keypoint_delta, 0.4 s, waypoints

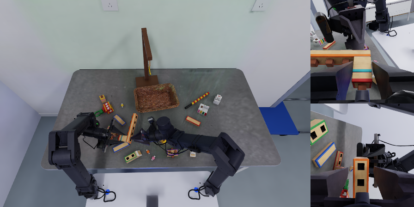R -103 797 311, -96 27 -5, -27 -96 -10, 46. L -161 802 317, 96 26 -13, -17 15 -97, 31. Camera 955, 1 83 56, 100 -1 0

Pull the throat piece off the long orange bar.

R481506499500504502498495503 L500497498507494532496503472
